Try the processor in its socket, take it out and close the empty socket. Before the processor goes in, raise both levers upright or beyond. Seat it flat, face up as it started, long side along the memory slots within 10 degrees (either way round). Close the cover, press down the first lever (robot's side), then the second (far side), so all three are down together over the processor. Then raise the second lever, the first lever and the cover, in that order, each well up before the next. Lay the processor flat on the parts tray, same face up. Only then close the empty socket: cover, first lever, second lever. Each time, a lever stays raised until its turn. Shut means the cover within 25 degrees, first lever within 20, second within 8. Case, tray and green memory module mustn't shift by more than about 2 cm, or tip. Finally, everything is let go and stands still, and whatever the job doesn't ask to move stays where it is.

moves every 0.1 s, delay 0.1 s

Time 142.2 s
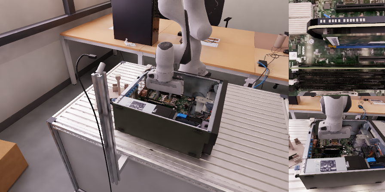C536 R530657460504600494410506544045e551513521

R513420538507497504511e684483532
R513432535505497504525e660491529
R516430529503497504518e651502538
R518431525501496505511e635513544
R512452524501497505500
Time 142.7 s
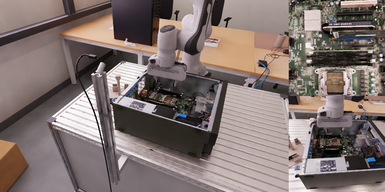C536 R532637464503600498410504544079e586506527

R507473523501498503500
R505492522
R505502519
R505505516502500497500
R505505514501500497500
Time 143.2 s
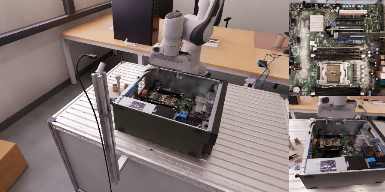C536 R534627467498600499409499542078e606509534

R504503511
R502501507
R500499504
R500498501
hold
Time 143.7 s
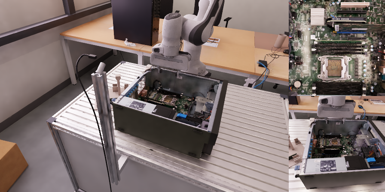C536 R535628470501600499409501542078e607509535

hold
hold
hold
hold
hold
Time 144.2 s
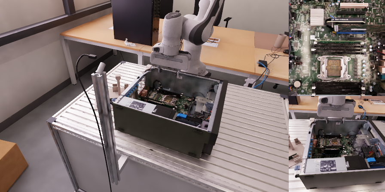C536 R535627470500600499409500542078e608510535

hold
hold
hold
hold
hold
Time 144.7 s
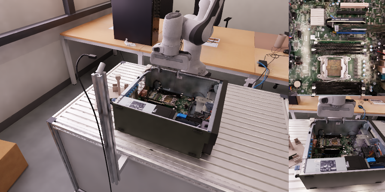C536 R535627470500600499409500542078e608510535

hold
hold
hold
hold
hold
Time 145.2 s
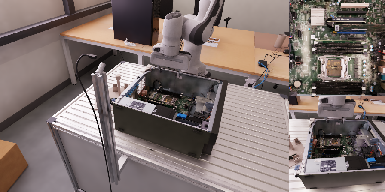C536 R535627470500600499409500542078e608510535

done
